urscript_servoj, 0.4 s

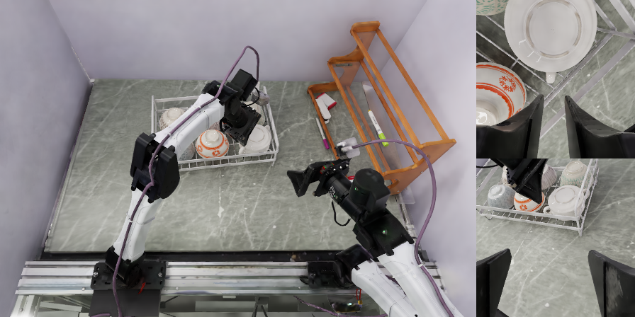R joints 26 29 32 -15 -4 14, 226 -172 250, 85 48 -20, 43 -87 -24, 91. L joints -36 131 126 -62 9 3, 391 -12 139, 22 -37 -90, -66 -74 14, 26. Camera -181 36 967, 52 -4 -85, -1 -100 4
servoj([0.4511, 0.5041, 0.5553, -0.2546, -0.0670, 0.2415]) # right
rq_move(0) # right
servoj([-0.6223, 2.2794, 2.1934, -1.0847, 0.1578, 0.0462]) # left
rq_move(182) # left

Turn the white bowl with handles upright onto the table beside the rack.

servoj([-0.6262, 2.2830, 2.0655, -0.9504, 0.1643, 0.0716]) # left
rq_move(184) # left
